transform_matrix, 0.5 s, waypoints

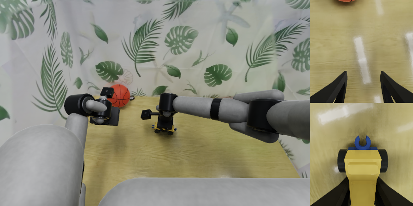R 497 8 35, 8 3 -100, 99 -14 7, 30. L 468 235 137, 48 -7 -87, -8 -100 3, 46. Base. Camera 63 59 652, 70 -1 -72, 0 -100 1
right matrix: 0.141 0.987 0.077 0.497 0.989 -0.144 0.025 0.008 0.036 0.072 -0.997 0.035; gripper: 0.030
left matrix: 0.873 -0.079 0.482 0.468 -0.054 -0.996 -0.065 0.235 0.486 0.031 -0.874 0.137; gripper: 0.046
base: 0.000 0.000 0.000

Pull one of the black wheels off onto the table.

right matrix: 0.045 0.967 0.251 0.481 0.996 -0.064 0.068 -0.025 0.082 0.247 -0.966 0.050; gripper: 0.009
left matrix: 0.866 -0.232 0.442 0.463 -0.171 -0.970 -0.175 0.169 0.469 0.076 -0.880 0.139; gripper: 0.047
